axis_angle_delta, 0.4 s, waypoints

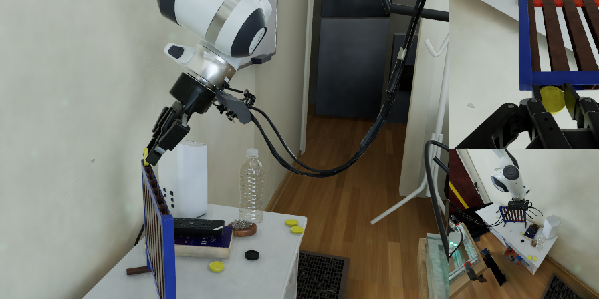R 568 -158 264, 46 35 -81, -60 80 0, 31. Camera 164 537 524, 33 -89 -30, -94 -35 0

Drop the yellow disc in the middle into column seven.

position: 0.0 -0.1 -0.1; rotation: -0.90 0.00 -0.44 0.4; gripper: 0.0
